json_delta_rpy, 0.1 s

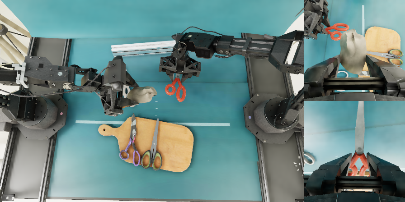R 145 -90 78, -19 3 -98, -13 -99 -1, 30. L 28 61 225, 1 -75 -67, -100 -4 2, 52. Camera -168 2 806, 29 1 -96, 2 -100 -1

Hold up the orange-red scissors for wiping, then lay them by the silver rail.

{"right": {"position": {"x": 1.6, "y": 0.0, "z": -7.3}, "rotation": {"roll": 0.0, "pitch": -1.7, "yaw": 3.4}, "grip": 0.00}, "left": {"position": {"x": 0.0, "y": 0.4, "z": -0.4}, "rotation": {"roll": 0.2, "pitch": -0.1, "yaw": 0.0}, "grip": 0.18}}
